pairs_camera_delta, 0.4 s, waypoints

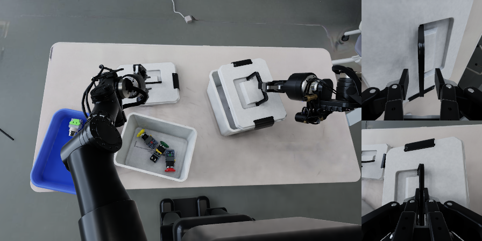R 264 -112 747, -45 -16 88, 89 -11 43, 8. L -125 -141 877, 22 -22 95, -5 -98 -21, 39. Camera 865, 8 -30 -95

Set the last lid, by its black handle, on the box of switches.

R: position x=-20 y=-2 z=+0 rotation rx=+0.1 ry=-0.6 rz=-1.2 grip=-8 | L: rotation rx=-0.1 ry=+0.0 rz=-0.1 grip=-1
